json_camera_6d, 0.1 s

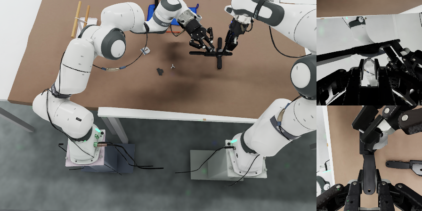R 330 -264 1142, -24 69 68, 10 -68 73, 24. L 253 -279 1133, 56 80 -23, 82 -57 0, 23. Camera 1114, 1 -37 -93
{"right": {"position": [0.330, -0.264, 1.142], "rotation": [-0.966, -0.244, -0.090, 0.105, -0.681, 0.725], "gripper": 0.024}, "left": {"position": [0.253, -0.279, 1.133], "rotation": [0.128, 0.190, 0.973, 0.820, -0.572, 0.004], "gripper": 0.023}}

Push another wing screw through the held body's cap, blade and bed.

{"right": {"position": [0.330, -0.264, 1.142], "rotation": [-0.965, -0.245, -0.090, 0.105, -0.680, 0.725], "gripper": 0.000}, "left": {"position": [0.254, -0.278, 1.136], "rotation": [0.130, 0.191, 0.973, 0.822, -0.570, 0.002], "gripper": 0.000}}
